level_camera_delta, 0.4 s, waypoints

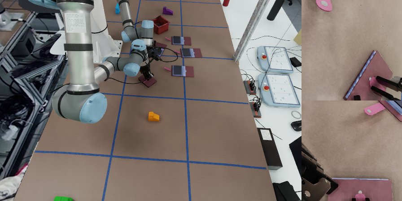R -11 974 889, 15 98 14, 69 -1 -72, 17. L -23 975 945, -4 80 -60, -6 -61 -79, 0. Camera 1001, 1 81 59, 100 -1 0

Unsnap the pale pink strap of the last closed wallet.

R494489495525500475483 L500500500500500500499
